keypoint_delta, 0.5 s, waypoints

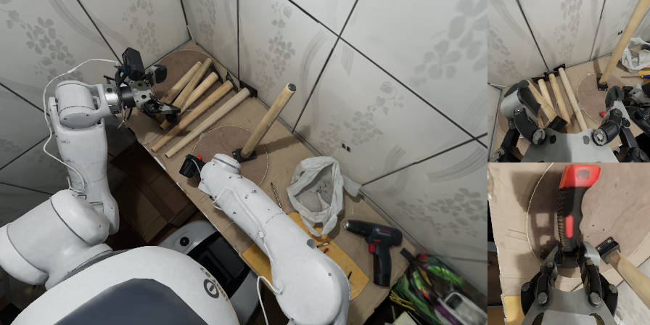R -81 801 192, -11 96 25, 42 -18 89, 36. L -197 580 390, 90 26 35, 36 1 -93, 120. Camera 840, 0 96 29, 100 0 0

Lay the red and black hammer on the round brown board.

R502506503518493533488505469
